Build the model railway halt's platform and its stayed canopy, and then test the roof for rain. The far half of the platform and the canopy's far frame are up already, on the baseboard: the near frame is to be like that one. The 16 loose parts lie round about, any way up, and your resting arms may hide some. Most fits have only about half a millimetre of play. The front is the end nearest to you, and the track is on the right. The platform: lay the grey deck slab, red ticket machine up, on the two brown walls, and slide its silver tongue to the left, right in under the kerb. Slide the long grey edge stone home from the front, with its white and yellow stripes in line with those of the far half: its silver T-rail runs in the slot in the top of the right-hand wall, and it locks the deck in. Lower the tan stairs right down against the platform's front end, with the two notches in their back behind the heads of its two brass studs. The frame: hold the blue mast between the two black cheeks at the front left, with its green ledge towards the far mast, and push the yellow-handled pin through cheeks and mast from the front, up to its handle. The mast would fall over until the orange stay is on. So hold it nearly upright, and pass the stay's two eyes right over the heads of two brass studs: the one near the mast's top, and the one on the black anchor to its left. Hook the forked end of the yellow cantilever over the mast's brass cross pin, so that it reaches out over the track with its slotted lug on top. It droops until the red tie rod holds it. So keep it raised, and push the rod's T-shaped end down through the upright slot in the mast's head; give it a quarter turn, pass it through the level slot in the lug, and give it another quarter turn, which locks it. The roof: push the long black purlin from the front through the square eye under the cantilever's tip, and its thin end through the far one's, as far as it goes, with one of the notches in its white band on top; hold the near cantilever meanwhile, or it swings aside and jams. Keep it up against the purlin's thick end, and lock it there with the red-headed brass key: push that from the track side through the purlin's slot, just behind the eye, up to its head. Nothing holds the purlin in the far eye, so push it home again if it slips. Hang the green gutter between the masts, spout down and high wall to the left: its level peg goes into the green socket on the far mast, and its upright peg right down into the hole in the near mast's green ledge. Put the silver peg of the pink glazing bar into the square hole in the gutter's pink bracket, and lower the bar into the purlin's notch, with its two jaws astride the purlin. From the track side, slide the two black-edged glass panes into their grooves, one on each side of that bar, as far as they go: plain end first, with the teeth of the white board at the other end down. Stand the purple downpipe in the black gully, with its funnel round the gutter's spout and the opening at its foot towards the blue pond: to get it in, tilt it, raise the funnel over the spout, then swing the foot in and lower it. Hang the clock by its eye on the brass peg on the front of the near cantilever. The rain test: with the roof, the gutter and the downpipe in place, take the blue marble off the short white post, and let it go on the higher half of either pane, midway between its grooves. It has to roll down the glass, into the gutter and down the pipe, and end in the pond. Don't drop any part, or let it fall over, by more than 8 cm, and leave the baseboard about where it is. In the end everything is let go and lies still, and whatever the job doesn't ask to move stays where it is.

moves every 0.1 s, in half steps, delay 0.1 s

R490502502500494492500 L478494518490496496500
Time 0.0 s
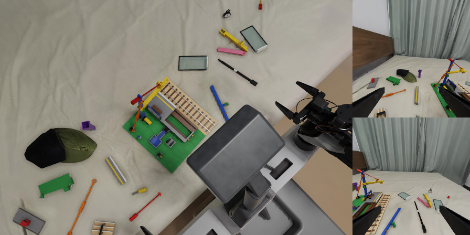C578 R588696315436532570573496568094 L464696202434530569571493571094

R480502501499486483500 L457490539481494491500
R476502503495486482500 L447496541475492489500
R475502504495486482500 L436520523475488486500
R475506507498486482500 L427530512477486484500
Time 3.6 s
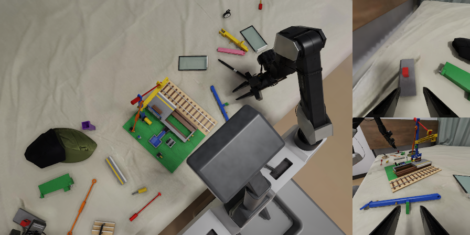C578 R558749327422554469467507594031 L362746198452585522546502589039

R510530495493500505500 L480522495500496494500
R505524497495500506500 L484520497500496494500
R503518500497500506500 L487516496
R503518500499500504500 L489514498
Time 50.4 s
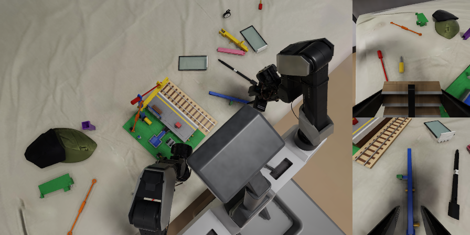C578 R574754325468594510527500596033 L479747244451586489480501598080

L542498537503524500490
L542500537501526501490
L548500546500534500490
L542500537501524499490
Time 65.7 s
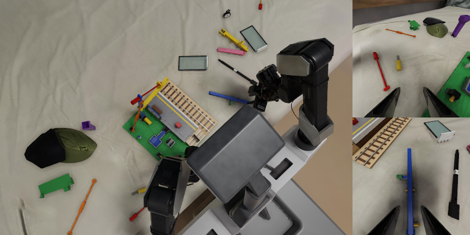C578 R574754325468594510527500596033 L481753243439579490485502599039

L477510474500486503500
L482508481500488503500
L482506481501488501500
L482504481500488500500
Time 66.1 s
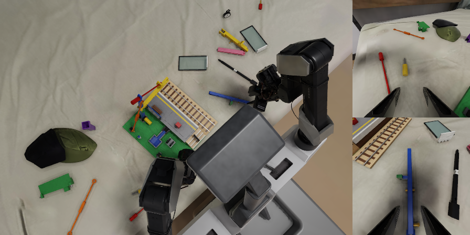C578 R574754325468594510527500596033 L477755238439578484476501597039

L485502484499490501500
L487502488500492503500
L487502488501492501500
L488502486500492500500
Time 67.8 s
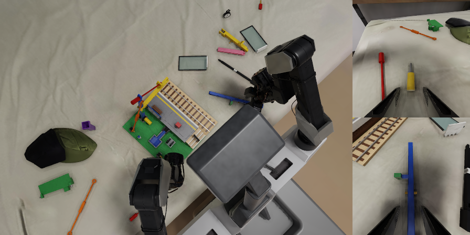C578 R572761325468594508526500597033 L467762232440577478466500594039

R493514502 L493510493
R492514503 L491510495
R493516502 L490512493
R495512503 L491510495
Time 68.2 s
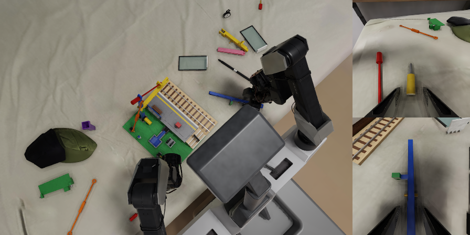C578 R571764325468594508526500597033 L466764232440577478466500594039

R495506503500498500467 L496506496499500501461
R495502503501498501467 L497502497499502501461
R496500502501500501482 L499500499499502501476
R500500497500500500490 L499500499500500500487
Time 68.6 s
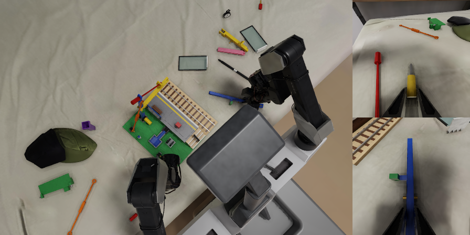C578 R570764326467594509526500597011 L465765231440577478466500594014

R499500499500500500490 L500500500500500500487
R497500500500500500490 L500500500499500499487
hold
hold
hold
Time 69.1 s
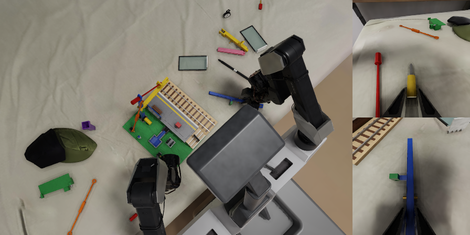C578 R570764326467594509526500597011 L465764231440577478466500594014

hold
R497466497 L506468505501504501490
R494432497496502499490 L512436511501508501490
R474428493487512499490 L532448534506522500490
R450442493483520501490 L548474551506534500490
R445454480477520498490 L558492549503540500490
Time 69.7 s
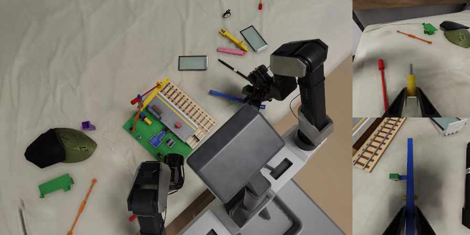C578 R568756323471596502533508594012 L468757234438577483475501597014

R449458473473520497490 L559496545501540499490
R449454476473518497490 L560498544501540499490
R452454476474518496490 L559496545501540501490
R453454474474520496490 L560496544501540501490
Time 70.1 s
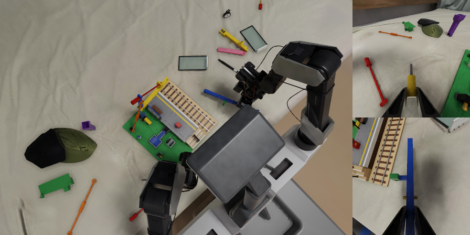C578 R560748318475596487549524584012 L478756243436577500502501600014

R452454473473520497490 L560498544503538500490
R453454471471520496490 L559498542503538500490
R455452473471520496490 L559496542503538500490
R456454471471520496490 L557496541501538499490
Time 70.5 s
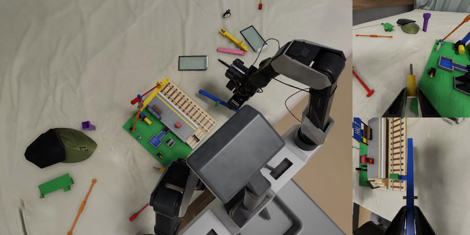C578 R549739312475592470565539566012 L490755252439577520532501595014

R456454471471520493490 L559496539501538499490
R456454471471520493490 L560496541503538500490
R456456471470520495490 L560498541503538500490
R459458471470520495490 L556506540501536499490
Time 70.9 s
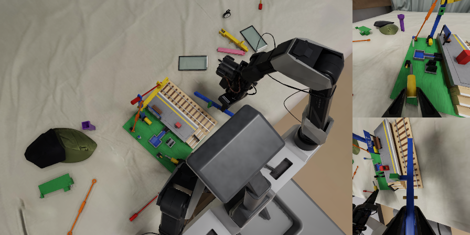C578 R540729306472586456575548545012 L501754262446576536556501583014

R460458472471520493490 L552512538501534499490
R459460471471520493490 L525528526500520500490
R457460470470520492490 L501544511
R459464471470520492490 L493534502
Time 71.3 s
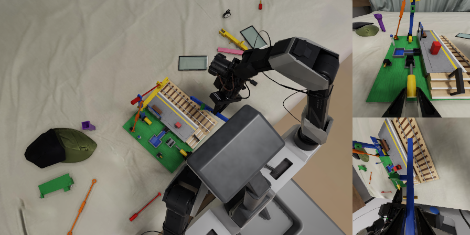C578 R532721300468577444584550522012 L507758268453576545569499573014

R459464471471520493490 L493518496
R459468471471522493490 L500504497
R459468471470520495490
R457472473471520496490
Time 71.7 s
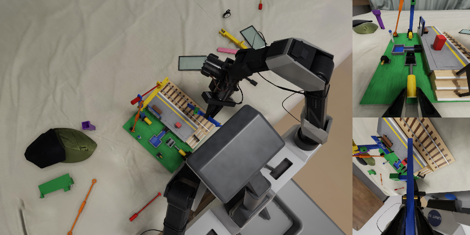C578 R525715295463567436588547499012 L506761267452576544568501573014

R453476474473522497490
R455478473473520497490
R456482471473520497490
R456488471471520496490
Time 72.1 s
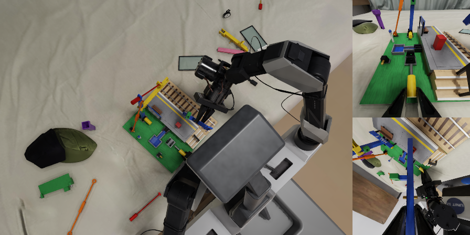C578 R514709290453554430587540472012 L506761267452576544568501573014

R457492470471520496490
R457496473471520496490
R459500471473520497490
R459508471474520496490
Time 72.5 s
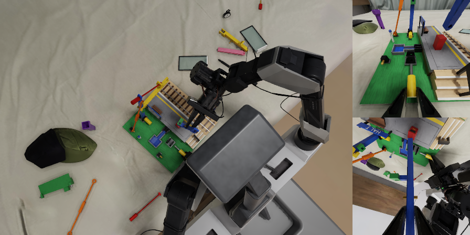C578 R505708284443541428582528450012 L506761267452576544568501573014

R459512471473520494490
R463520475477518496490
R472526477483514498490
R479526481486510498490
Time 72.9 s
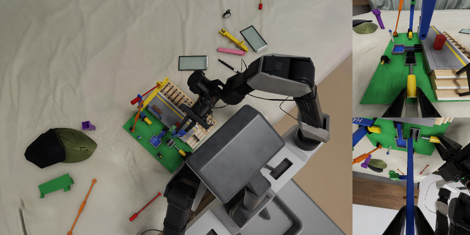C578 R498710280435530431575515436012 L506761267452576544568501573014

R487518488490506499490
R493516496
R497516500
R500516503
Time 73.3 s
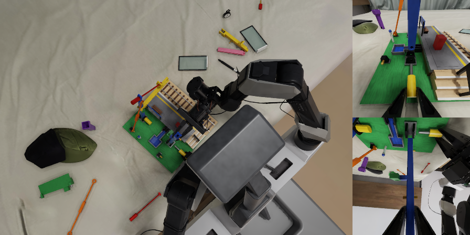C578 R496714278433528431574511433012 L506761267452576544568501573014

R499516504
R499518504
R500516506
R500512506
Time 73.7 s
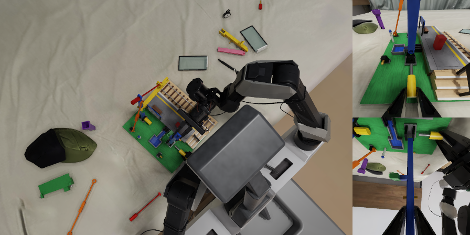C578 R496717278433528431574511433012 L506761267452576544568501573014

R499506504
R499500504
R499498504
R499498504
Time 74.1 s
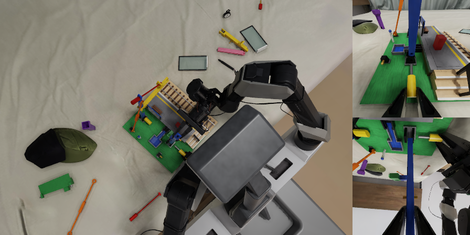C578 R496718278433528431574511433012 L506761267452576544568501573014

R499498504
hold
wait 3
R500502500
R499504499500500503490
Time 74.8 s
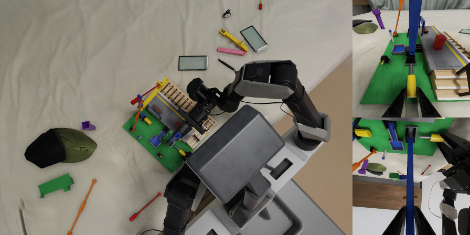C578 R496717278433528431573511433012 L506761267452576544568501573014

R499506499
R500510500
R504508496
R508508491
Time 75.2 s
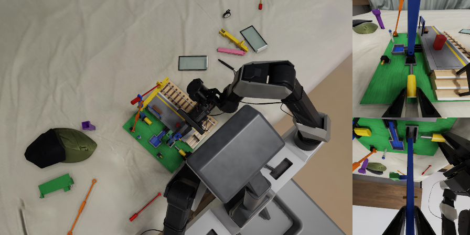C578 R496718278432527431573513433012 L506761267452576544568501573014

R503508497498500496490
R497508503495500493490
R493508505494500489490
R493510507494500489490
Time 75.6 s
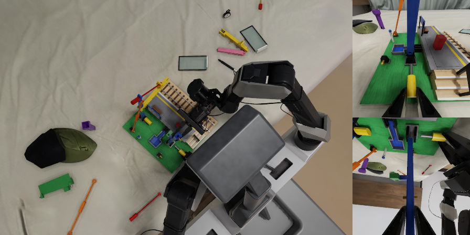C578 R495718278432526431573512433012 L506761267452576544568501573014

R493510507495500490490
R496512507495500490490
R495512506494500489490
R495514506494500489490
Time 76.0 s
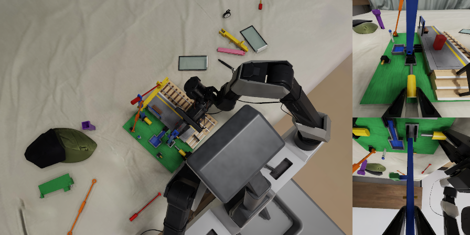C578 R494718280434526430574507433012 L506761267452576544568501573014

R495514506495500490490
R496516507497500489490
R499516504497500489490
R502516504497500492490
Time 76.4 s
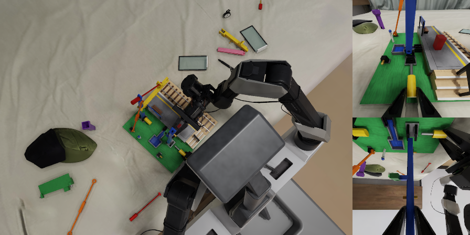C578 R492718281435525428575503433012 L506761267452576544568501573014

R503516503500502494490
R503516500501502493490
R503514500501502493490
R503514500500502494490
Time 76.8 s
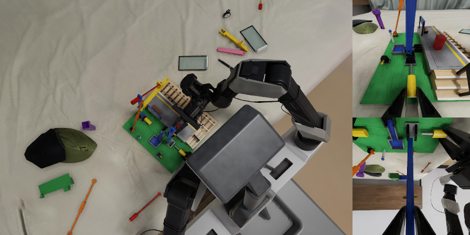C578 R492718281435525428575502433012 L506761267452576544568501573014

R503514500
R503514500
R503512500
R503512500
R503512500
R503512500
R503512500
R503512500
R501504499
R501496496500500500490
R501490496
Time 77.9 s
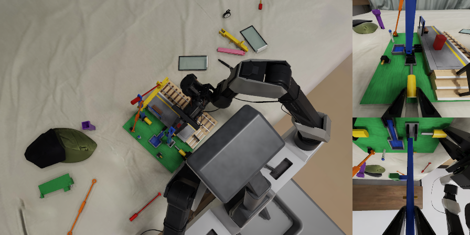C578 R492718281435525428574502433012 L506761267452576544568501573014

R501484499
R503486500500500497490
R506488500501500496490
R504488498
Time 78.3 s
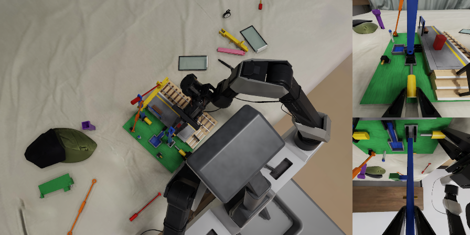C578 R492718281435528429574501432012 L506761267452576544568501573014

R501488496
R501490496
R500490497
R500490497
R500492497
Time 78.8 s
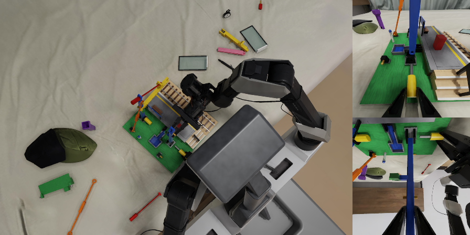C578 R493718281435529430573500432012 L506761267452576544568501573014

R499494499
R499496499
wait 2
R500498500
R499500501497498503490
R500506503
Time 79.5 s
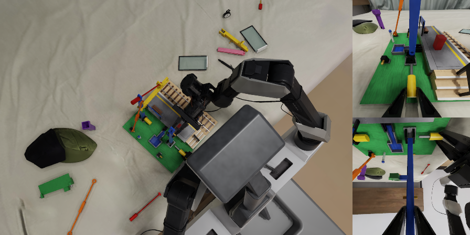C578 R493717281436528428574500433012 L506761267452576544568501573014

R499512504
R497516506
R497518506
R499516507
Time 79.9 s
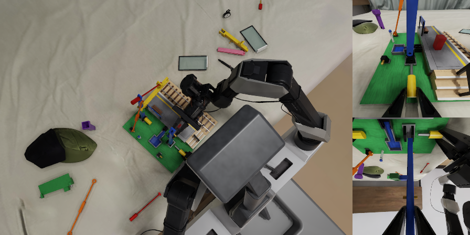C578 R493718280436526428575500434012 L506761267452576544568501573014

R499514507
R499514507
R499514507
R499514507
R499514507
R499514504
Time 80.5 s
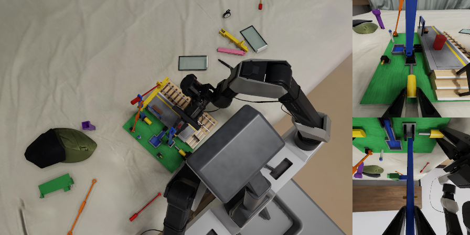C578 R493718280436525427575501434012 L506761267452576544568501573014

R499514504
R499512504
R502512504
R502512504
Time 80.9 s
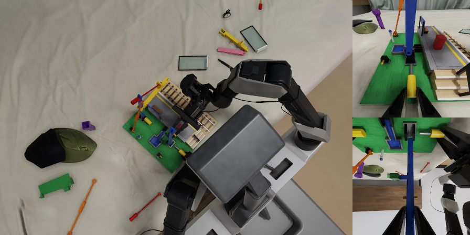C578 R493718281436525427575501434012 L506761267452576544568501573014

R500512503
R500512503
R502512504
R502512504
R502512504
R501504501
R500494497501500499490
R499488499
R500484497499500501490
R501486501501500501490
R501486501503500500490
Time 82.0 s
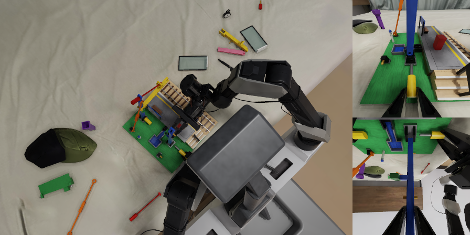C578 R492718281435527429574501433012 L506761267452576544568501573014

R500482500
R500480497
R500480497
R500480497
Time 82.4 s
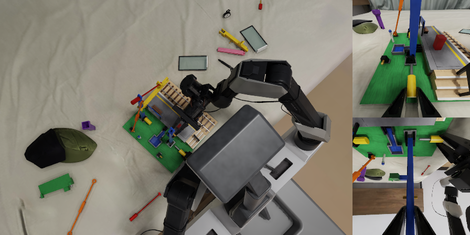C578 R493719281435529429574500433012 L506761267452576544568501573014

R500482497
R500488497
R499494499
R499496499
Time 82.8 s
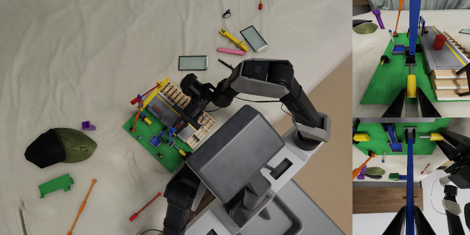C578 R493718281435528429574501433012 L506761267452576544568501573014

hold
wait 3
R501502501
R503504503497502497490
R502510504
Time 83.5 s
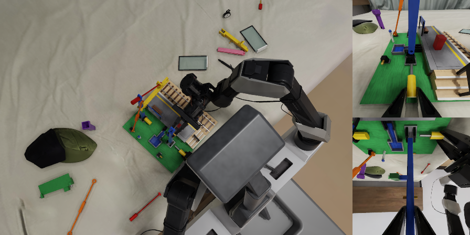C578 R493717281436528429574500433012 L506761267452576544568501573014

R502514504500500500490
R497516503
R497518503
R499516501
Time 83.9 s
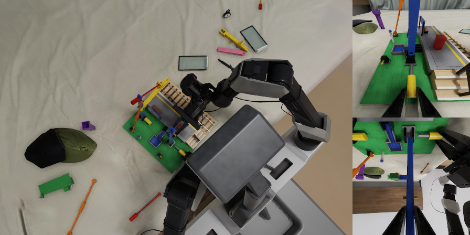C578 R493718281436527428575500433012 L506761267452576544568501573014

R500514503
R500514503
R500514503
R500514503
R500514503
